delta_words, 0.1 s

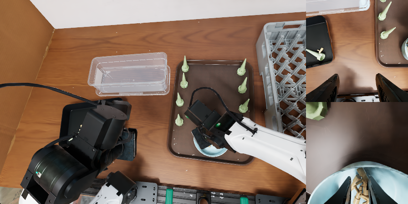R 44 716 168, -14 97 20, 90 5 43, 19. L -170 504 128, 8 87 49, 99 0 -16, 43. Camera 754, -18 91 39, 98 19 0

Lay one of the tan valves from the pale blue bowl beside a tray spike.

R right 5 up 2 away 4 tipaway 2 ccw 1 tipright 1 open 1 L right 0 tipaway 0 open 1
